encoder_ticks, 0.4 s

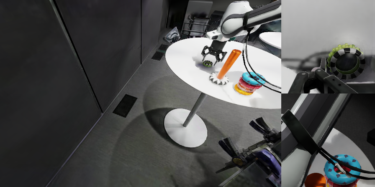R joints -36 68 29 -64 -33 125 -110, 723 -229 15, 0 0 -100, -95 -30 0, 80. Camera 282 521 452, 62 -29 -73, -42 -91 0
1642,2826,2377,1317,1670,3465,793,80

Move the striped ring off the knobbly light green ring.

1642,2824,2377,1318,1671,3464,793,36
